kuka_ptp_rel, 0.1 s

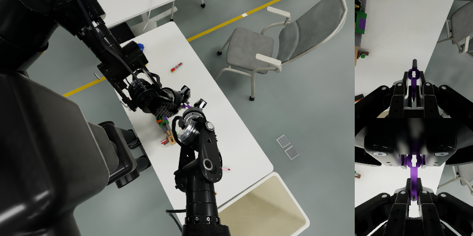R joints 93 -25 -16 86 39 -21 -27, 410 -21 289, 29 41 -86, 84 33 43, 11. L joints -120 -4 27 -90 60 -37 26, 395 16 291, 48 -1 -88, 83 32 45, 24. Camera 280 -142 846, 11 21 -97, 89 -46 0

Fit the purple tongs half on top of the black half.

R: PTP_REL {A1 0.01, A2 0.01, A3 -0.01, A4 -0.02, A5 0.01, A6 0.13, A7 -0.04}
R: GRIP(25.8)
L: GRIP(11.8)
